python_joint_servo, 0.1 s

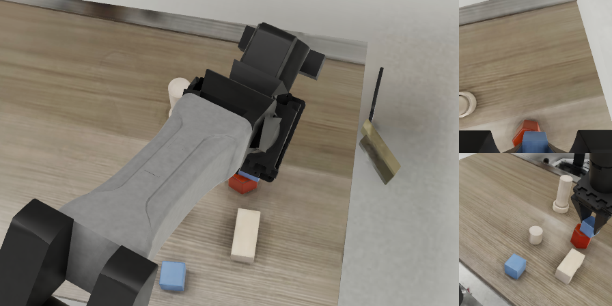R joints -17 89 58 -36 -1 -3, 299 -92 61, 39 -10 -92, -24 -97 0, 26. Camera -18 -127 827, 39 8 -92, 19 -98 0
arm.servo_j([-0.304, 1.547, 1.011, -0.622, -0.026, -0.058])
arm.gripper.move(0.026)

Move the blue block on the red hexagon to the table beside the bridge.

arm.gripper.move(0.018)
